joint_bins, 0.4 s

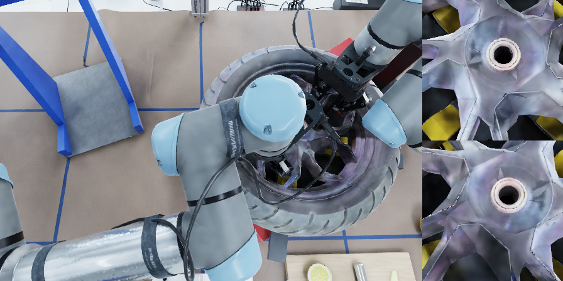R joints 56 -65 104 -99 137 -86, 506 -306 203, -14 15 -98, 76 65 -1, 30. L joints -23 -155 -86 -85 -101 -20, 386 -150 209, 11 -17 -98, -83 -55 0, 29. Camera 211 -19 794, 33 -2 -94, -3 -100 1

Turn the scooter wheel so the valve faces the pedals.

130 129 131 122 129 125 85 127 127 124 133 128 128 84
